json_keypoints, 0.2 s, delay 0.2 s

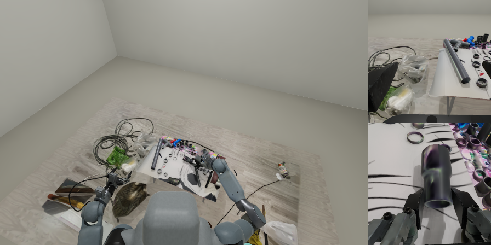R 599 -113 26, 46 63 -62, 87 -46 17, 34. L 419 336 230, 93 -25 -26, -26 -97 0, 101. Camera -88 -18 1243, 68 -3 -74, 0 -100 3
{"right": {"points": [543.7, -188.8, 101.0, 575.0, -100.3, 21.5, 622.4, -125.2, 30.9]}, "left": {"points": [307.7, 366.3, 261.4, 403.6, 277.4, 230.2, 435.4, 394.5, 230.0]}}

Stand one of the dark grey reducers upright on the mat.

{"right": {"points": [544.3, -187.9, 107.7, 590.5, -107.3, 31.1, 608.0, -116.5, 34.6]}}
